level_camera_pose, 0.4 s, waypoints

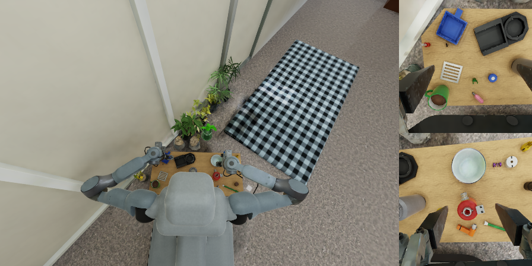R 195 1233 308, -5 97 22, 100 6 -3, 65. L -241 1227 353, 4 98 19, 100 -4 -1, 101. Camera 1557, 2 91 42, 100 -2 0
R549808327495597522600506497065 L440807338504598519600496499101

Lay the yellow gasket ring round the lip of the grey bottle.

R532823311474589538592512536065
